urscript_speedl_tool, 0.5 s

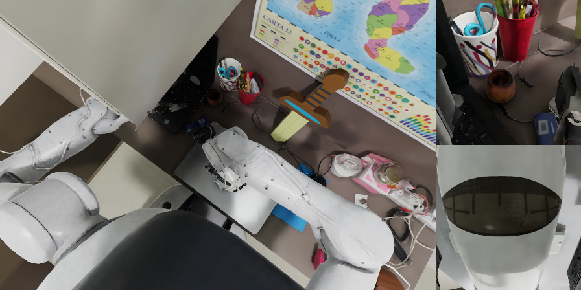R 23 789 103, 0 100 0, 84 0 55, 103. L -118 670 310, 94 5 33, 33 0 -94, 81. Camera 856, 0 98 20, 100 0 0

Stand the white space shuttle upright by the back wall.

speedl(in_tool([0.000, 0.000, 0.032, 0.00, 0.00, 0.00]), a=5) # right
rq_move(39) # right
speedl(in_tool([0.000, 0.000, 0.000, 0.00, 0.00, 0.00]), a=5) # left
rq_move(82) # left
